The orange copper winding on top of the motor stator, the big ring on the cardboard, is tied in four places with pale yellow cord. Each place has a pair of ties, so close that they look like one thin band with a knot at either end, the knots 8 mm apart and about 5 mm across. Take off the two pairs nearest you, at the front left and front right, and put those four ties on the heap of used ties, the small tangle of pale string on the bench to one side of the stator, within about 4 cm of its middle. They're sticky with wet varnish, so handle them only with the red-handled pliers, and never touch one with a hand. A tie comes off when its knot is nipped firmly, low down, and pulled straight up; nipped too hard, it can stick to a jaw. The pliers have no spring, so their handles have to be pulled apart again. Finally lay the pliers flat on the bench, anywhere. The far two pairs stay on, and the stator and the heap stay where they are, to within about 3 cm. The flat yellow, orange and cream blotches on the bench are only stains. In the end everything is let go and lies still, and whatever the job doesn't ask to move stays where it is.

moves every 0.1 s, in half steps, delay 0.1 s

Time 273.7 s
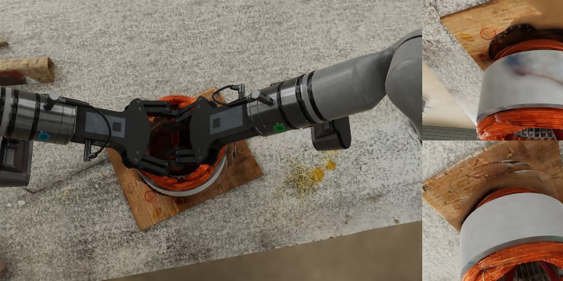C577 R484663289422562492501489401032e576636258 L488662289587549496498511599065e409622240

R498502498500500498507
R498502498500500500507
R498502500500500500507
R498502500500500500507
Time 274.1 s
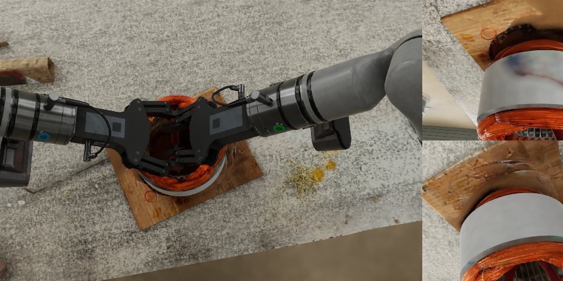C577 R484663289422563492501489401031e576636258 L488662289587549496498511599065e409622240

R498502500500500500507
R498502500500500500507
R498504500500500500507
R498504498500500500507 L500502500
R498504498500500500507 L500504500
R498504500498500500507
R496504499498500500507
R496502499500500500507
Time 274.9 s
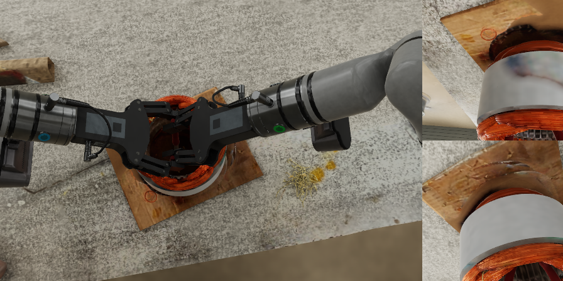C577 R484663289422563492501489401031e576636258 L488662289587549496498511599065e410623240

R498502498500500500507
R498502498500500500508
R498502500500500500507
R496502499500500500507
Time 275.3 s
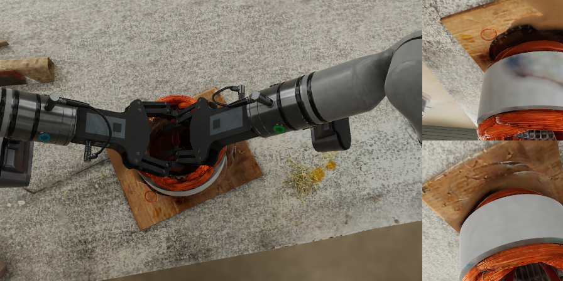C577 R484663289422563492501489401031e576636258 L488662289587549496499511599065e410623240

R496502499500500500508
R498502500500500500507
R498502500500500500507
R496502499500500500508
R496502499500500500508
R498502500500500500507
R498500500500500500507 L500498500
R496498499500500500507 L500496500
R496496499500500500507 L498494500
R496496499500500500508 L498494502
R498496502500500500508 L500494502
R498498502500500500507 L500496502
